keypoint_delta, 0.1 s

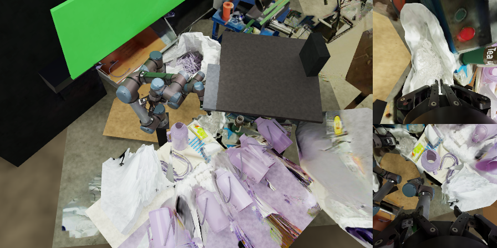R -224 1677 959, -22 97 -6, -19 -11 -98, 87. L 224 2142 1197, 34 84 -41, 62 -53 -57, 7. Camera 2481, 1 89 46, 100 -1 0

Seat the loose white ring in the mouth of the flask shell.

R500500500499499495501500504 L441445560500497496510491488
